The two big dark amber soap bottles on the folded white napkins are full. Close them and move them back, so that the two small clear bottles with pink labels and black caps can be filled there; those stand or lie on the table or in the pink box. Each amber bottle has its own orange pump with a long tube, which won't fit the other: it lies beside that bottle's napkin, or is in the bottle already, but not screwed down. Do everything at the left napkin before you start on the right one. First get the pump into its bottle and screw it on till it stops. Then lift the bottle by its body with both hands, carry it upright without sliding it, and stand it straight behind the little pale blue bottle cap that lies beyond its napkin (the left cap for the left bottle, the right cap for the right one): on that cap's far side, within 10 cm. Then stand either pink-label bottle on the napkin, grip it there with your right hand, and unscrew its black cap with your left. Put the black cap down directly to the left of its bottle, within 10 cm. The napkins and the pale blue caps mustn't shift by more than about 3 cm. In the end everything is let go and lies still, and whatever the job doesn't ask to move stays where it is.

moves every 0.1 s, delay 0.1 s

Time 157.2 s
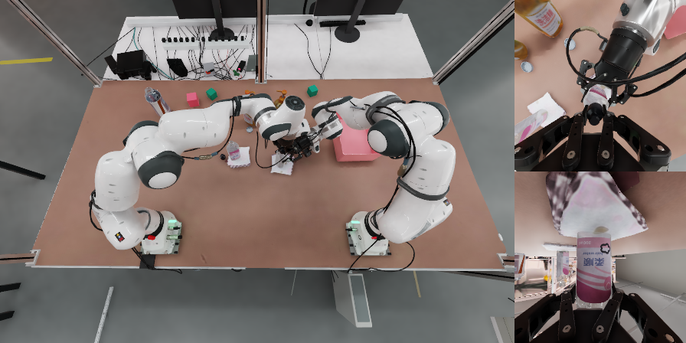C569 R522733361415517451550500413066e606622331 L526720363500600500583500444033e421623313

R503508501
R503508501
R503508501
R503508501
R503508501
R503508501
R503508501
R503508501
R503508501
R503508501
R503508501
R503508501 L500498500500479500490
R503508501 L500498500500458500490
R503508501 L500498500500442500490
R503508501 L500498500500436500490
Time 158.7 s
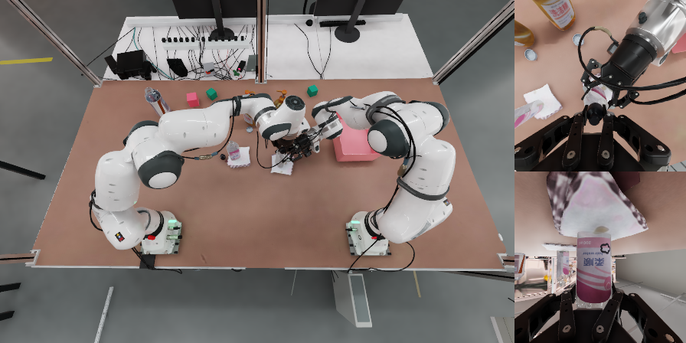C569 R522733361414517451550501413066e606622331 L526720363499600501597501474033e422623313

R503508500 L500497499499433499490
R503508500 L500497499499432499490
R502508499 L499497498499431499490
R502508499 L499497498499431499490
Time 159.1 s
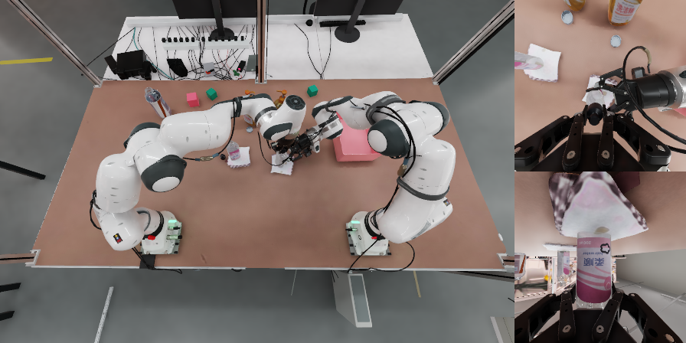C569 R522733361414517451550501413066e606622331 L527720363499600501590501544033e423623310

R502508499 L499497498500431499490
R502508499 L499497498500431499490
R502508499 L499498498500431499490
R502508499 L498499498499431498490
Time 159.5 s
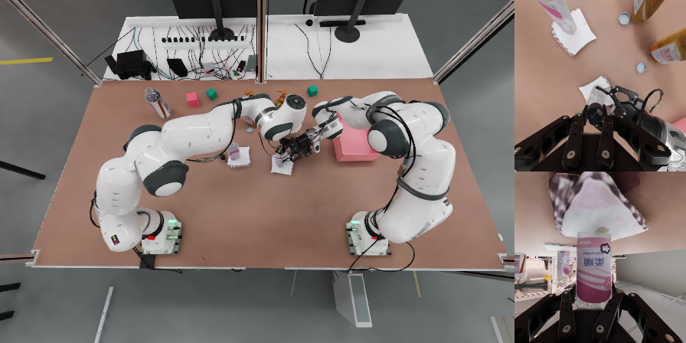C569 R522733361414517451550501413066e606622331 L527719364498600501538499593033e425623307

R502508499 L498497497499452498490
R502508499 L498494497499473498490
R502508499 L498486497499488498490
R502508499 L498479497498494498490
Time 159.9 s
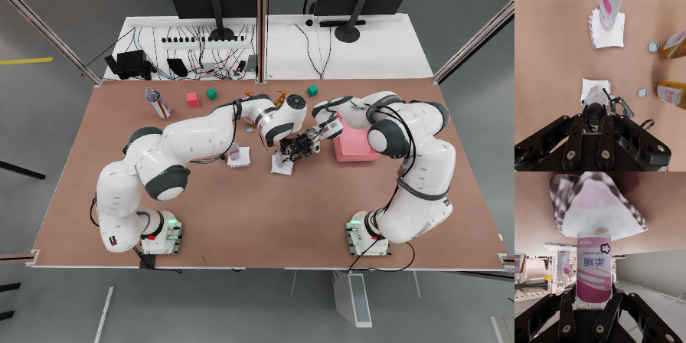C569 R522733361414517451550501413066e606622331 L527717364498600502499498600033e425622305

R501508499 L497478497498497499490
R501508499 L497480497498498499490e499493488
R501508499 L496489495e500495489
R501508499 L495496494
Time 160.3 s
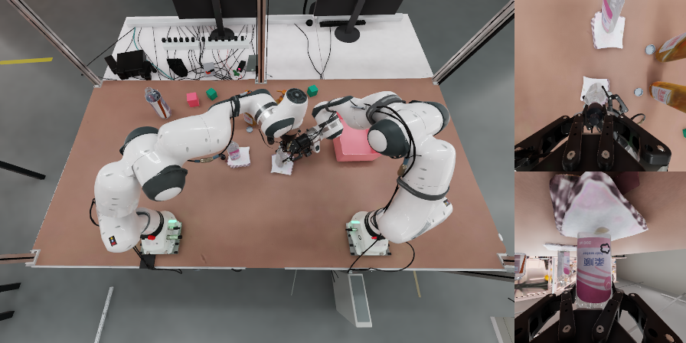C569 R522733361414517451550501413066e606622331 L528711365500600502496498600032e425621305

R502508499 L495501493
R502508499 L494503493497500500490
R502508499 L493503494497500500490
R502508499 L493503495497500500490
